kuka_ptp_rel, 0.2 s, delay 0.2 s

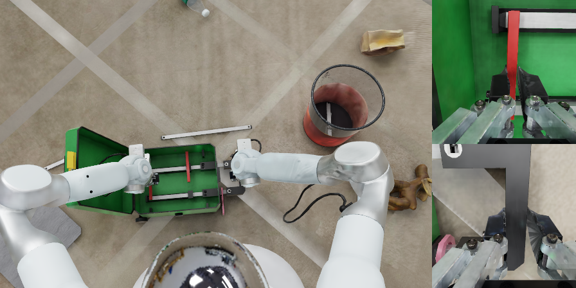R joints 2 63 -86 76 135 -13 43, 406 -134 27, 10 0 -100, -1 -100 0, 19. L joints -11 -59 99 -78 -138 13 -33, 418 195 39, 9 0 -100, -2 -100 0, 9. Camera 99 -10 1425, 30 -3 -95, -10 -99 0

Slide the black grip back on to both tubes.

R: PTP_REL {A1 0.06, A2 -0.09, A3 -0.06, A4 -0.02, A5 -0.08, A6 -0.08, A7 -0.06}
R: GRIP(0.0)
L: PTP_REL {A1 0.15, A2 -0.04, A3 -0.02, A4 0.02, A5 -0.05, A6 0.00, A7 0.11}
L: GRIP(0.0)
